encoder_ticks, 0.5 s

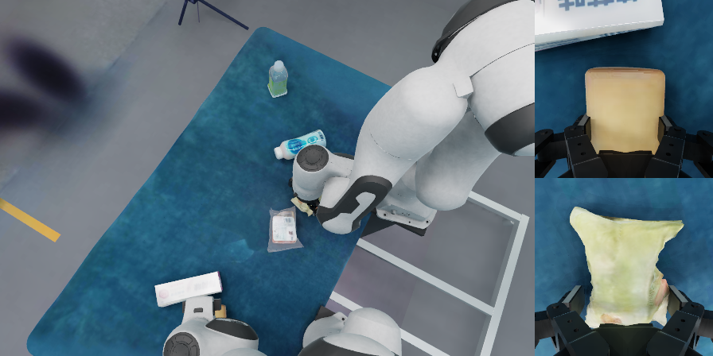R joints 11 2 27 -172 28 170 78, 228 -90 23, -10 4 -99, -91 39 11, 80. L joints 10 4 8 -167 -2 171 34, 313 354 33, -1 0 -100, -86 -51 0, 59. Camera 241 163 989, 13 -27 -95, -89 -45 0
2174,2071,2358,88,2370,3982,2938,80,2159,2093,2136,145,2023,3993,2436,59

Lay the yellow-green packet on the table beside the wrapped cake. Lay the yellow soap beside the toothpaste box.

2173,2092,2353,91,2361,3999,2940,80,2161,2111,2128,148,2006,4009,2447,20
